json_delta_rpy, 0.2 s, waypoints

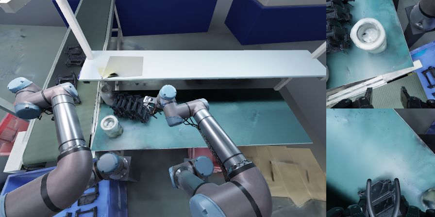R 326 27 260, 20 25 -95, -71 70 4, 57. L 253 550 293, 4 -17 -98, -98 19 -7, 50. Camera -127 -23 1032, 53 -1 -85, 3 -100 2

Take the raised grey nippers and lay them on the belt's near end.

{"right": {"position": {"x": 0.1, "y": -0.2, "z": 0.2}, "grip": 0.50}, "left": {"position": {"x": 10.2, "y": -60.2, "z": 60.1}, "rotation": {"roll": -1.8, "pitch": 3.0, "yaw": 7.6}}}
